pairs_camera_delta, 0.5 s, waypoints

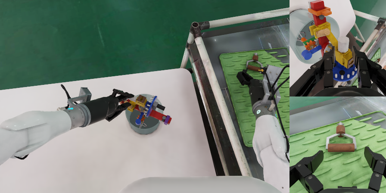R 448 -101 932, 25 -61 75, 96 27 -10, 75. L -57 13 871, 53 -18 83, 31 -87 -38, 32. Camera 1037, 0 -40 -92

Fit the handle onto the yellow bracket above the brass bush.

R: position x=+3 y=-19 z=+27 rotation rx=+0.1 ry=+0.7 rz=-0.7 grip=+1 | L: position x=+0 y=+0 z=+0 grip=+1
